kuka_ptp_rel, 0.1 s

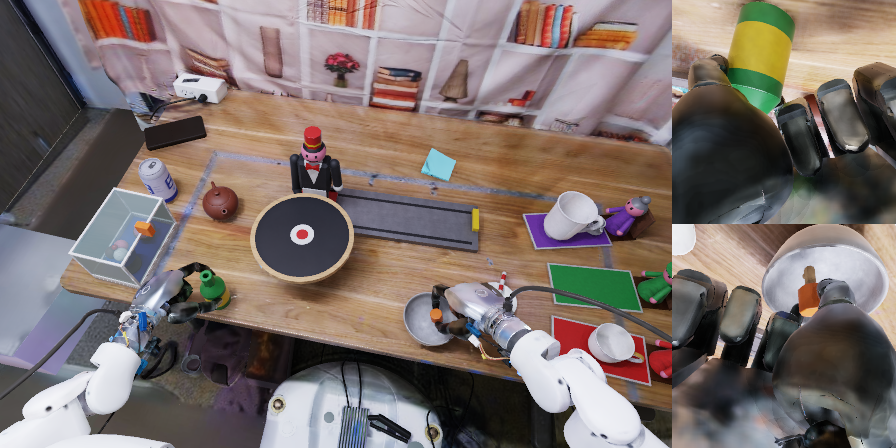R joints -83 -67 -12 -137 -34 -21 15, 368 -124 68, -2 54 -84, -99 -12 -6, 23, tips 44 -151 237, 45 -183 237, 36 -145 142, 59 -145 137, 72 -151 118. L joints 115 56 -11 -114 5 -3 28, 352 349 56, 37 -55 -75, 83 55 1, 49, tips -47 145 226, -48 207 224, -21 160 127, 2 159 126, 18 171 111. Camera 30 28 884, 54 9 -84, 16 -99 0

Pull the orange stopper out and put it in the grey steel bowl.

R: PTP_REL {A1 -0.04, A2 -0.01, A3 0.01, A4 0.03, A5 -0.02, A6 0.01, A7 -0.07}
R: GRIP(0.0)
L: GRIP(2.2)
